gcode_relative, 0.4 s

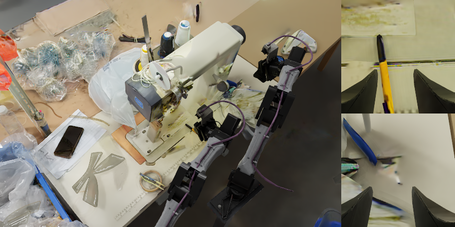R 312 -669 141, 86 0 -51, -1 -100 -1, 44. L 307 -308 49, 91 -3 -41, 1 -99 10, 40. Camera -175 246 1255, 42 -35 -84, -63 -77 0

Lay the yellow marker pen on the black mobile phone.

T1 G91 G1 X0.0 Y0.0 Z0.0 A0.0 B0.0 C0.0 S44.6
T2 G91 G1 X-0.1 Y0.2 Z0.7 A-0.2 B0.2 C0.2 S40.0
